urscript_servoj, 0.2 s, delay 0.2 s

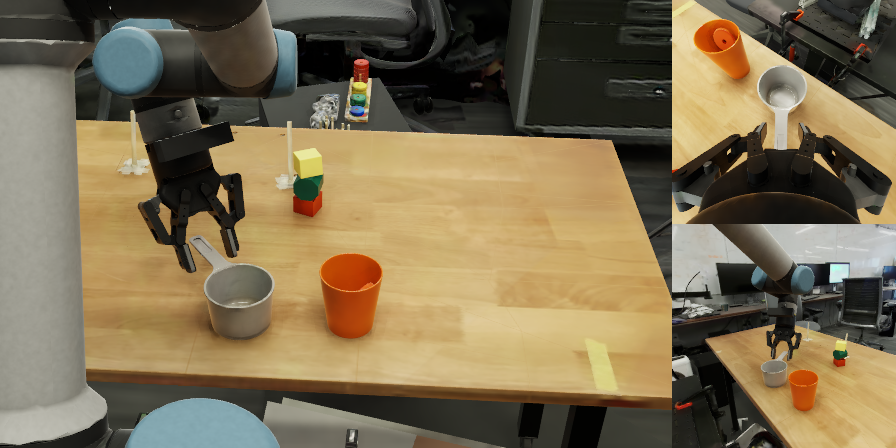R joints -173 -64 102 -102 -106 150, 470 121 60, -38 -32 -87, -64 77 1, 50. Camera -432 -143 757, 81 9 -58, 11 -99 0
servoj([-3.0279, -1.1221, 1.7879, -1.7881, -1.8464, 2.6223])
rq_move(105)

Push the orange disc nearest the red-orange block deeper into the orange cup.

servoj([-3.0279, -1.2172, 1.7060, -1.6119, -1.8463, 2.6223])
